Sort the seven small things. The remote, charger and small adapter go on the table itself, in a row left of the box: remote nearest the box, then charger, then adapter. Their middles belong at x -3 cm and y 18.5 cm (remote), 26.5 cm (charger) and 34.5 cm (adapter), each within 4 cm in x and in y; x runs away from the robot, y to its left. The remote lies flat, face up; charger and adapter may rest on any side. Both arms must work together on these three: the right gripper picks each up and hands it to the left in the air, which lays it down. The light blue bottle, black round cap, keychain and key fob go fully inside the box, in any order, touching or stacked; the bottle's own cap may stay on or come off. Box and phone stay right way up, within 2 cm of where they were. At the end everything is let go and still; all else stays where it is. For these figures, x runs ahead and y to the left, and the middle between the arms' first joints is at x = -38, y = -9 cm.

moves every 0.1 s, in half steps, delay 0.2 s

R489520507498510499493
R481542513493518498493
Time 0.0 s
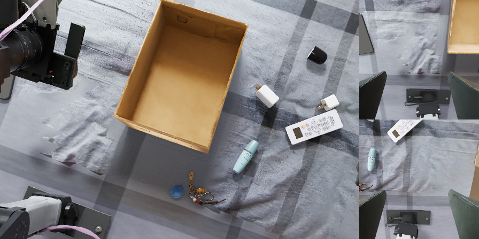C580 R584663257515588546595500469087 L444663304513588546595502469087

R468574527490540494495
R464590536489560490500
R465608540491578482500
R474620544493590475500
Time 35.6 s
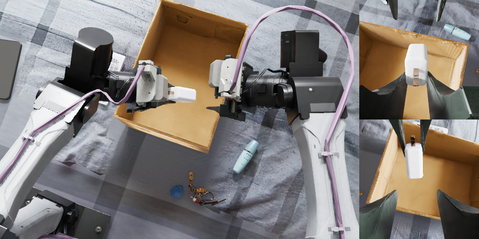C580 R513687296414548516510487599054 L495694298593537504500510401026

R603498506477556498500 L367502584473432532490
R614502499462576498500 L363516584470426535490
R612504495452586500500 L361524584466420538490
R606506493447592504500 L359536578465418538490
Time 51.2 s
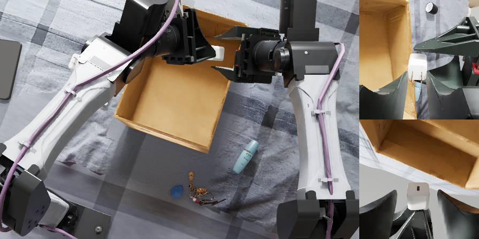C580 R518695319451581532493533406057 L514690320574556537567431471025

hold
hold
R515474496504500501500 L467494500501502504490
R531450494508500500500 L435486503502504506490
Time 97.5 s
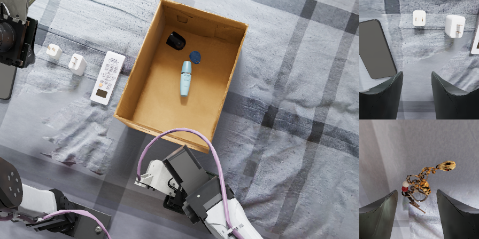C580 R511738247483598507535499594054 L414706323513593535594499467040

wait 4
R498500501
R498502501
R498502501500500500460
R500502500500500500460
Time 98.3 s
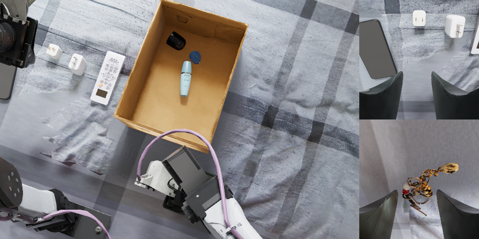C580 R511739247483598507535500594054 L414706323513593535594499467040

R500502500500500500462
R500502500500500500462
R501502498500500500462
R501502498
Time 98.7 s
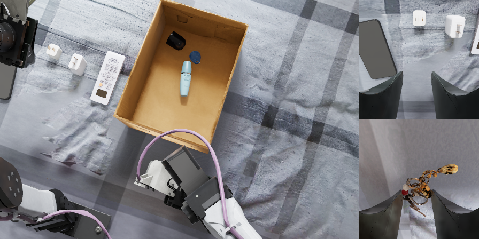C580 R510739247483598507535500594039 L414706323513593535594499467040

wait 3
R494470508505500503490
R488440516508500506490
R488400518512500513490
R482364527518498522490
R482328534529498532490
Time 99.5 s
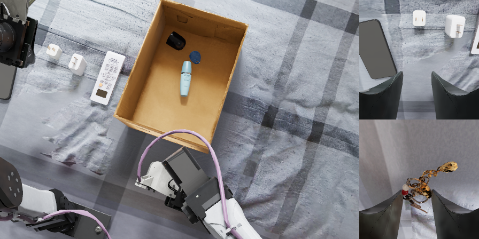C580 R511737245485599505535501594039 L414706323513593535594499467040

R481312532533496539490
R485306537536494544490
R484304541538492544490
R480326557533490539490
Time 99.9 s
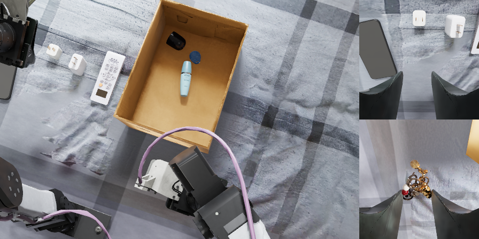C580 R511714248474595516536495593039 L414706323513593535594499467040

R476344573528490536490
R469368603526488535490
R465390625525488531490
R460430641520486528490
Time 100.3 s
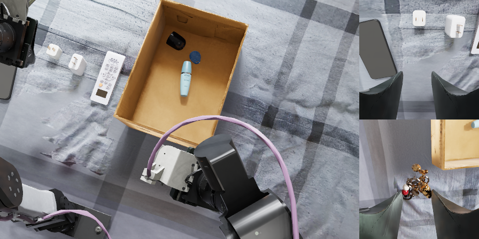C580 R508688258457585531538486591039 L414706323513593535594499467040

R459456649517486526490
R461502645510486524490
R463532636506486523490
R471582601497486519490
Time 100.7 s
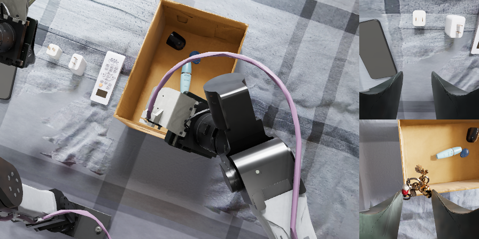C580 R503682283446576536538484591039 L414706323513593535594499467040

R475616577491488519490
R470632543484490517490
R466646519477490514490
R458630505479492514490
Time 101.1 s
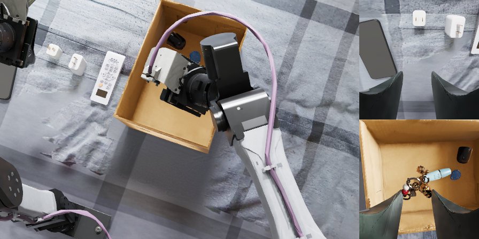C580 R498700302439572533537488592039 L414706323513593535594499467040

R454608500485494512490
R460576496490498509490
R461556494493498506490
R475552492492500502490
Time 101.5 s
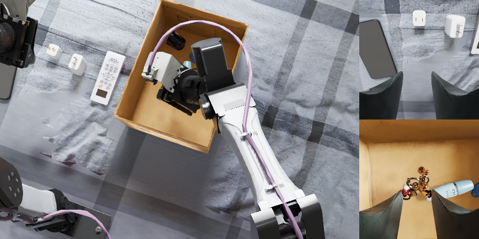C580 R493723305436572526535497594039 L414706323513593535594499467040

R488556493491502498490
R497554495491502496490
R496534501495502497490
R499512504
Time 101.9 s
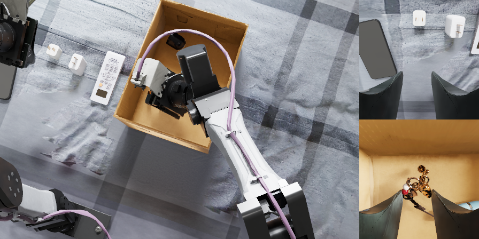C580 R487730304434571524533499594039 L414706323513593535594499467040

R501512502
R500512500
R501512502
R501512502498502499526
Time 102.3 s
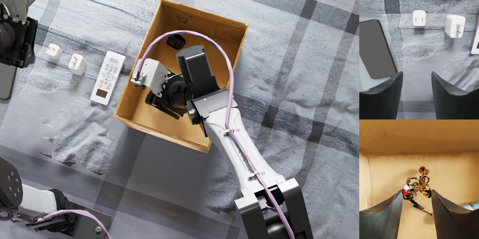C580 R486731304434571524534499594039 L414706323513593535594499467040

R502512501498502499526
R502512499498502499523
R499494502
R497484503
R497484503
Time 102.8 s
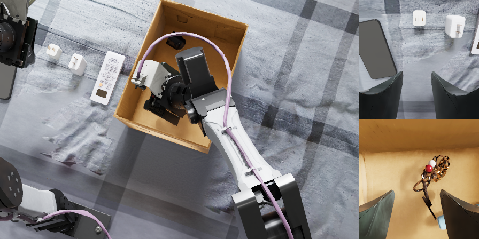C580 R487735304436573523535501594063 L414706323513593535594499467040

R497484503
R497484503
R497484503
R497484503
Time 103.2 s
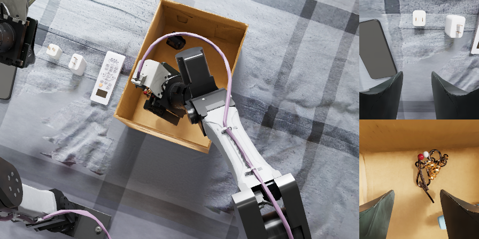C580 R487735304436573523535501594063 L414706323513593535594499467040

R497484503
R497486503
R497486503
R497486503
R497486503
R498490501
R498496501
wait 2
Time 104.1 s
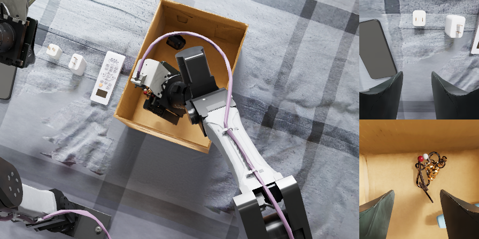C580 R487733304435572524535500594063 L414706323513593535594499467040

hold
R498456507504500501500
R496410516511500503500
R511366518509510504500
R530338519509520502500
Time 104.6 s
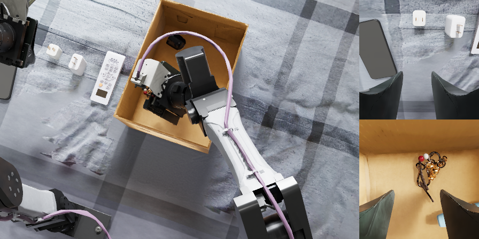C580 R487731304435572524535501594063 L414706323513593535594499467040

R569362494495544495500
R600398472485564490500
R631432457476584486500
R645456447471594483500
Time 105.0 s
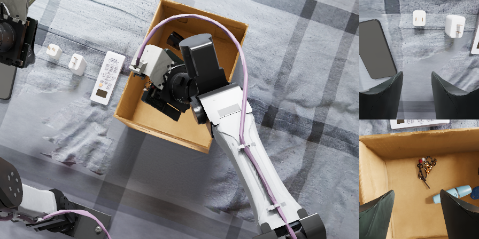C580 R490707302437571531544500590063 L414706323513593535594499467040

R651480438468600481500
R653492435468604481500
R655500430470604481500
R657502428472604480500
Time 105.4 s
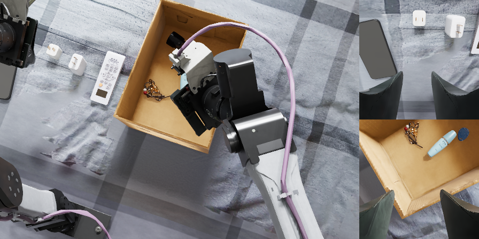C580 R510694292457579545577506563063 L414706323513593535594499467040

R649516430472596480500
R638526435472588480500
R614530447477568483500
R594528457482550486500
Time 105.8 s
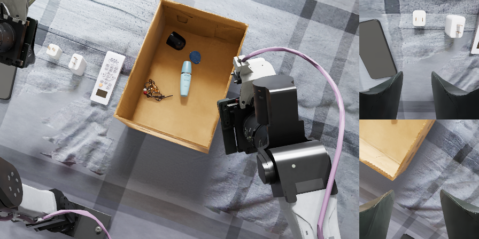C580 R531690279485587547598506520063 L414706323513593535594499467040

R563524473489532488500
R541522483491518490500
R526522489491510490500
R522524490489508490500
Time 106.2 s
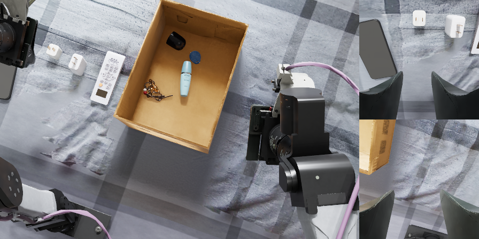C580 R542691273498590544600504496063 L414706323513593535594499467040

R522524490489508490500
R520522491490506492500
R519520493492506494500
R512516497495504495500
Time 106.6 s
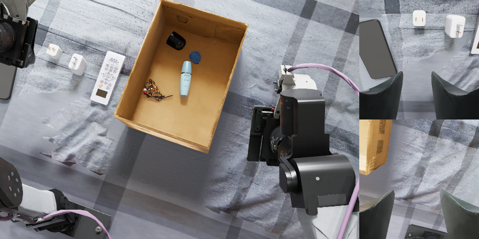C580 R543691272501590544600502494063 L414706323513593535594499467040

R506512498495502497500
R502508501
R500506500
hold
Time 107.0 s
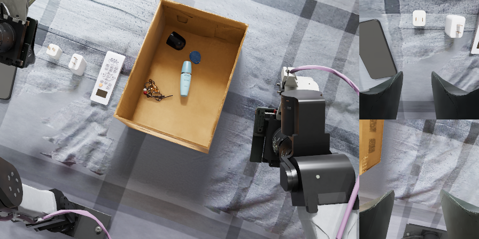C580 R545693272504591542600499492063 L414706323513593535594499467040

hold
hold
hold
hold
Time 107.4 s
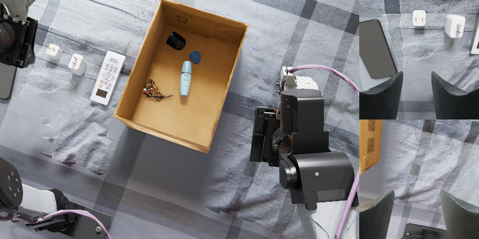C580 R545693272504591541600499492063 L414706323513593535594499467040

hold
hold
hold
hold
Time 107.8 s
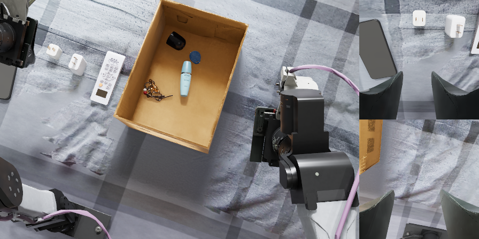C580 R545693272504591541600499492063 L414706323513593535594499467040

hold
hold
hold
hold
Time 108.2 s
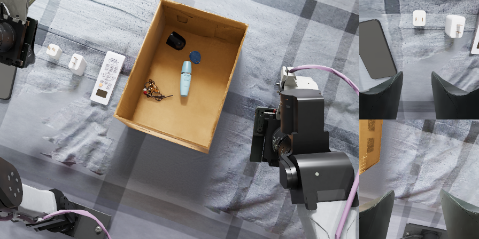C580 R545693272504591541600499492063 L414706323513593535594499467040

done
